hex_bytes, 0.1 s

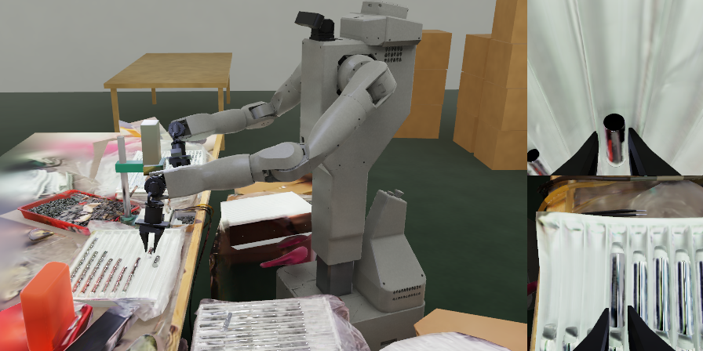R -344 766 2065, 12 83 -55, -99 10 -6, 14. L -370 818 1539, -11 96 -24, 99 11 -1, 23. Camera 840, 0 34 94, 100 0 0

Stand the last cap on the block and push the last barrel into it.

800800800800809803E57800800800800800800CFB
